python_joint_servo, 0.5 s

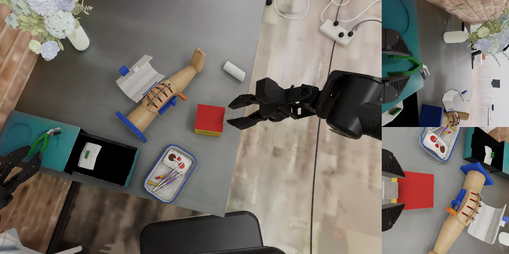R joints -111 -65 124 -115 -68 24 29, 454 -125 125, 16 62 -77, 97 -24 0, 44. L joints -100 105 -139 -87 74 -30 -40, 400 492 110, 79 -50 -34, -54 -84 0, 34. Camera 190 35 901, 29 -3 -96, -11 -99 0
right.servo_j([-1.939, -1.140, 2.165, -2.004, -1.195, 0.415, 0.504])
right.gripper.move(0.044)
left.servo_j([-1.744, 1.835, -2.420, -1.515, 1.284, -0.528, -0.693])
left.gripper.move(0.034)

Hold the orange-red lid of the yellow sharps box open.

left.servo_j([-1.797, 1.795, -2.399, -1.520, 1.406, -0.334, -0.641])
left.gripper.move(0.032)
